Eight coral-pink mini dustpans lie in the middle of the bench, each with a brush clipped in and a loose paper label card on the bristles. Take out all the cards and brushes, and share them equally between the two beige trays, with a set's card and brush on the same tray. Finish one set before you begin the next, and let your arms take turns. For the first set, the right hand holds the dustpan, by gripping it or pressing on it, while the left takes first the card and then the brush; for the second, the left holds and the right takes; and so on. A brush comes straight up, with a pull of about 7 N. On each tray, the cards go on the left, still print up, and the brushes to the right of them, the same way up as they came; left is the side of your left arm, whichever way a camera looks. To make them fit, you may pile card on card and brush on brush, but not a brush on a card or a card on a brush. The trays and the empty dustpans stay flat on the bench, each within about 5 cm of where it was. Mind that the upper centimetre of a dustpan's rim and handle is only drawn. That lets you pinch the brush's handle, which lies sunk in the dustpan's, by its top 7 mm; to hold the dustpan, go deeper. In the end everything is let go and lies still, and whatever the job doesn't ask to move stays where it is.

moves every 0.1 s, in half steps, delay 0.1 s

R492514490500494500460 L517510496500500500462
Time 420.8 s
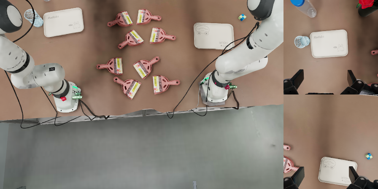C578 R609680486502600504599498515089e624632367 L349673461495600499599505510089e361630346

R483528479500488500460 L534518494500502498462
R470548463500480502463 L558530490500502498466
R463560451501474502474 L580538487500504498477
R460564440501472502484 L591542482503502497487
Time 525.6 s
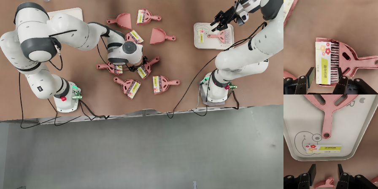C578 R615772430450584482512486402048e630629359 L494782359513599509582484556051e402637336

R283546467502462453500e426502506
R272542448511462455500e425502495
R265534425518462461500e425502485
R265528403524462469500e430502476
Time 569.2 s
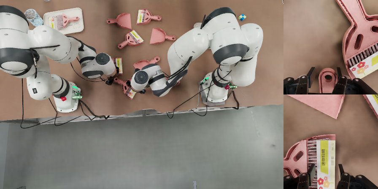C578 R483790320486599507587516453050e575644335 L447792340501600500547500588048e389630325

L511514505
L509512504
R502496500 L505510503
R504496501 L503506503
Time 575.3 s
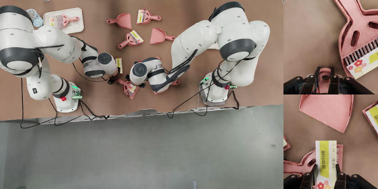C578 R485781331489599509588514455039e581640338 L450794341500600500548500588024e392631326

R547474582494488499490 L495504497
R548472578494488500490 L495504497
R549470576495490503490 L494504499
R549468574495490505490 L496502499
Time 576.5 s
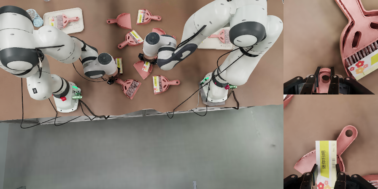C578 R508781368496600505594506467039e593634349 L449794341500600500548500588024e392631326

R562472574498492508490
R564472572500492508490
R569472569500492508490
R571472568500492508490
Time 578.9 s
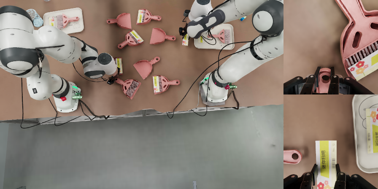C578 R581780418500600499599500486039e621627352 L449794341500600500548500588024e392631326

R590478542503490503490
R591478540503488503490
R591478540503488503490
R591478540501490502490
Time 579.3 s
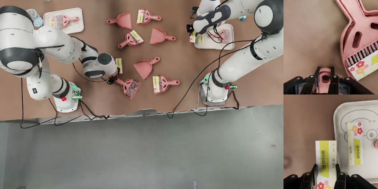C578 R594780424501600499599499490039e624627352 L449794341500600500548500588024e392631326

R591482540501490502490
R590486544501490502490
R571512539503490503490
R552538532502492500490
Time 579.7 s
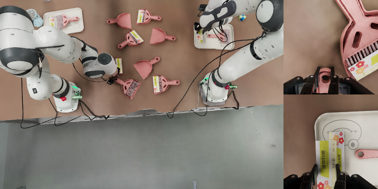C578 R606780427501600499600499493039e626628354 L449794341500600500548500588024e392631326

R528552526504494501490
R512558526504496501490
R506546526506498500490
R499532527506498500490
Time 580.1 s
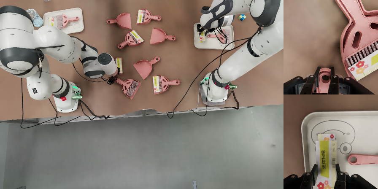C578 R612788427501600497600499494039e622629360 L449794341500600500548500588024e392631326

R495514528508498502490
R493502527507498504490
R494494525509498504514
R495492526509498504511
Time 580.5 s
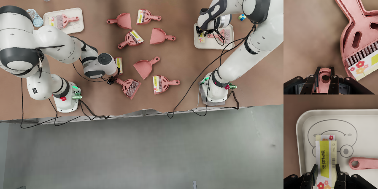C578 R612791428502600496600498495039e618631364 L449794341500600500548500588024e392631326

R496492524509498504511
R495492521507498504500
R496492517505500503500
R499494512
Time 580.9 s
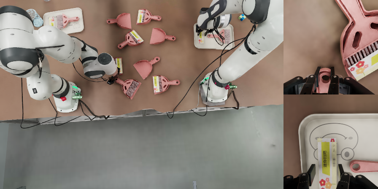C578 R611791430501600498600499495050e618631364 L449794341500600500548500588024e392631326

R500496506
hold
hold
hold
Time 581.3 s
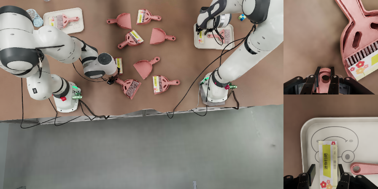C578 R611790431500600500600500495050e618631364 L449794341500600500548500588024e392631326

hold
R500486498
R499474498
R499446498
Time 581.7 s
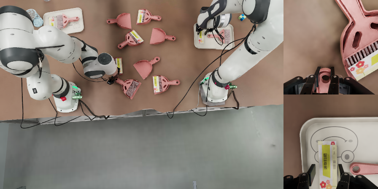C578 R611790431500600500600500495050e619631364 L449794341500600500548500588024e392631326

R501426496
R502414490
R501430488
R502438484
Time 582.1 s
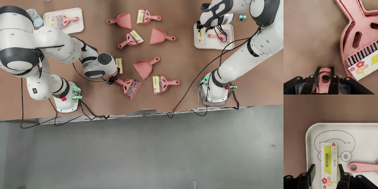C578 R611783433500600501600500496050e624629358 L449794341500600500548500588024e392631326

R505448481
R507456479
R509460482
R509466482
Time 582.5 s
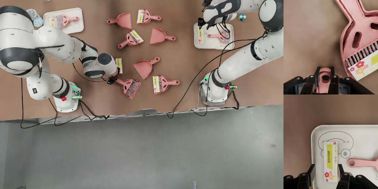C578 R610776433498600501600502496050e629627351 L449794341500600500548500588024e392631326

R509470482
R511474482
R510474484
R510474484
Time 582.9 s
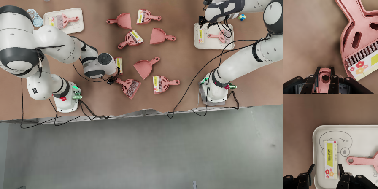C578 R610772433498600501600502496050e632627347 L449794341500600500548500588024e392631326

R510476484497502495500
R510482486497502495500
R508486485497502495500
R508492484495502495500
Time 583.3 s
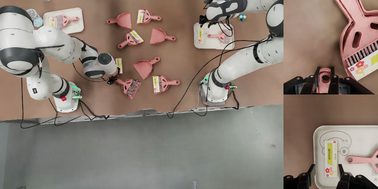C578 R610770433498600502600502496050e633626345 L449794341500600500548500588024e392631326

R508494484495502495500
R508494484495502495500
R508494484495502495500
R507494487
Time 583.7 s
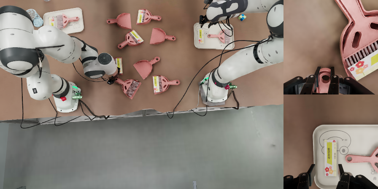C578 R610770432499600501600501496050e634626345 L449794341500600500548500588024e392631326

R504494493
R503496497
hold
hold
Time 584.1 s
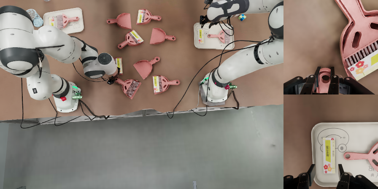C578 R611769431500600500600500495050e635626344 L449794341500600500548500588024e392631326

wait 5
R498504500
R498504500
R494504500500498498500e497500503
R480504505501492494500e487500509
R460504512505486487500e475500518
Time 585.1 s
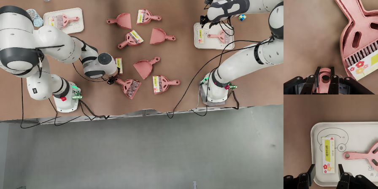C578 R611769431501600500600499497050e634626344 L449794341500600500548500588024e392631326

R433506518507480479500e455500530
R399510524511472472500e435502543
R366516524514464469500e417506557
R333526517517456467500e403510566
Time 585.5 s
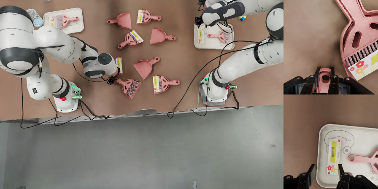C578 R602768431510599505599490508050e631626345 L449794341500600500548500588024e392631326

R300536500520450470500e391518571
R267548475523446475500e383524571
R240556444523442481500e379532570
R308548453515458489500e409528557
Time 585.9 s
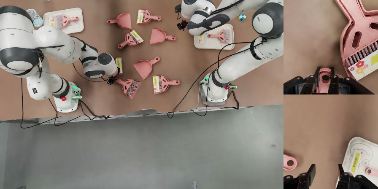C578 R569771428522595524589471535050e617628351 L449794341500600500548500588024e392631326

R293552422513456497500e409532551
R275550387513452505500e408536545
R322540405509464506500e427530535
R294542354507458514500e421536534
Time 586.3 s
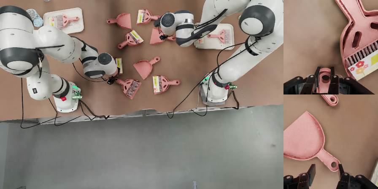C578 R543776416516592536580467550050e606631355 L449794341500600500548500588024e392631326

R280538312503454519500e418540531
R329532347502466517500e435534527
R319526303496464524500e430538525
R321516272493462529500e430540523
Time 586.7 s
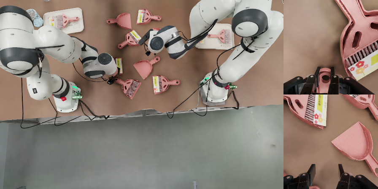C578 R512779389497591542568471567050e596635357 L449794341500600500548500588024e392631326

R362512320490470522500e445534523
R362504287485470525500e443536521
R371490277482472529500e446538519
R374478257479472532500e444538519
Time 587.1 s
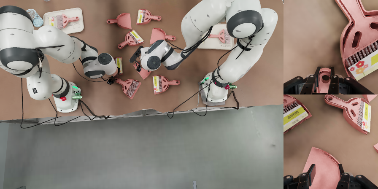C578 R494778364480590539559480578050e590638357 L449794341500600500548500588024e392631326

R411486316482480522500e456532518
R429482335480484520500e461530517
R443482366481488516500e466528518
R456486390482490512500e473524518
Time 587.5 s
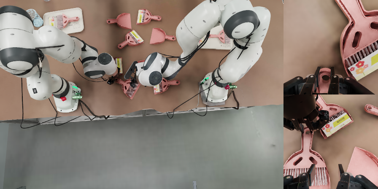C578 R481774336464588530551492586050e585640357 L449794341500600500548500588024e392631326

R470494422486494507500e479520517
R481500452489498503500
R487504470491500502500
R490504475492502500500
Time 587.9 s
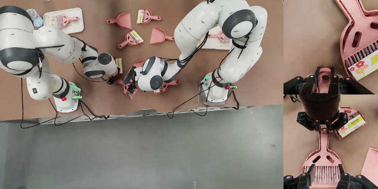C578 R478772328459588525548497588050e583642358 L449794341500600500548500588024e392631326

R492504475492502500500
R492502475492500500500
R495502478494500500500
R498502485
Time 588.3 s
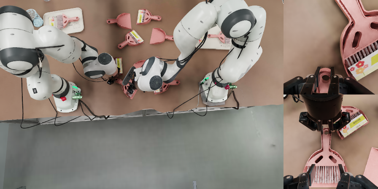C578 R477772326459588524548499588050e583643359 L449794341500600500548500588024e392631326

R500502494
hold
hold
R501498504
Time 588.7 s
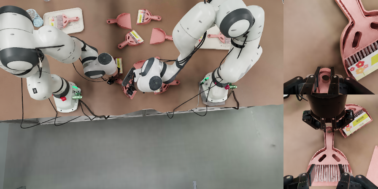C578 R477773324459588522548500588050e582643360 L449794341500600500548500588024e392631326

hold
hold
hold
hold
R487508509502500500488
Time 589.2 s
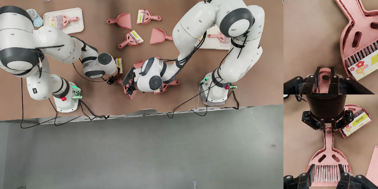C578 R477773324459588522548500588050e582644360 L449794341500600500548500588024e392631326

R475518516503500503488
R454532525503500505491
R440546532502500507500
R432554532502500507500
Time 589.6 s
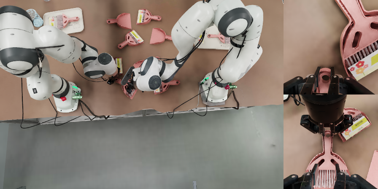C578 R472774328456586524547500588038e579646362 L449794341500600500548500588024e392631326

R433556526502500507500
R442550516
R454546509
R464540505501502502500
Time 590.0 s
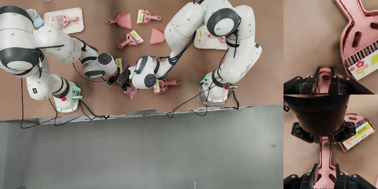C578 R466780333454585525547500588038e574652365 L449794341500600500548500588024e392631326

R470534505
R474530504
R481524501
R485522500
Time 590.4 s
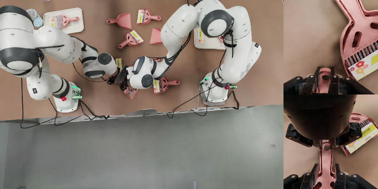C578 R462784334453585525548500588038e571657367 L449794341500600500548500588024e392631326

R487524501
R489526501
R490526499
R492522500
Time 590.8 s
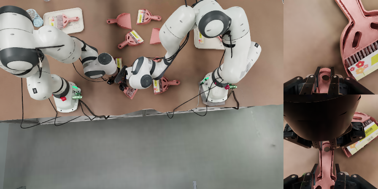C578 R461786334453585525548501588038e569659367 L449794341500600500548500588024e392631326

R494516499
R494510499
R496508499
R496508499
